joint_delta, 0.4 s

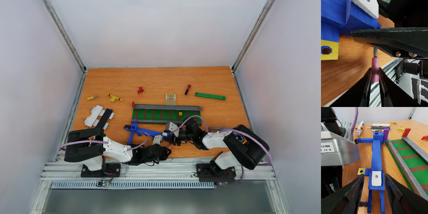R joints 40 80 14 32 -32 -20, 178 -38 60, 19 86 -48, 98 -21 0, 45. L joints -81 92 27 24 -13 -73, 92 -52 37, 32 -69 -64, -18 -71 68, 13. Camera -173 -9 944, 52 0 -85, 0 -100 0

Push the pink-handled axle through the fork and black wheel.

R456398485365472465501 L500500500500500500487
